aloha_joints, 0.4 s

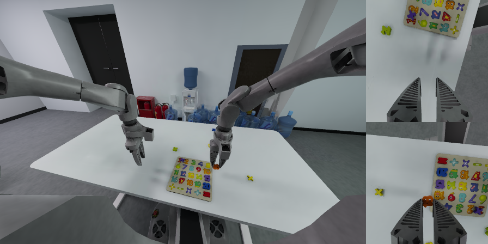R joints 36 -35 -144 -109 -2 20 47, 180 -155 64, 1 0 -100, 13 99 0, 30. L joints -33 58 133 -118 -33 47 -53, 198 264 87, 0 0 -100, -100 0 0, 45. Base. Camera -238 26 581, 87 0 -50, 0 -100 -1
[-0.568, 1.007, 2.326, -2.051, -0.569, 0.827, -0.925, 0.38, 0.626, -0.613, -2.515, -1.904, -0.030, 0.342, 0.822, 0.25, 0.000, 0.000, 0.000]

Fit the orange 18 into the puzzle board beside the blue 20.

[-0.568, 1.007, 2.325, -2.051, -0.569, 0.828, -0.925, 0.38, 0.561, -0.498, -2.388, -1.864, -0.333, 0.646, 0.709, 0.21, 0.000, 0.000, -0.001]
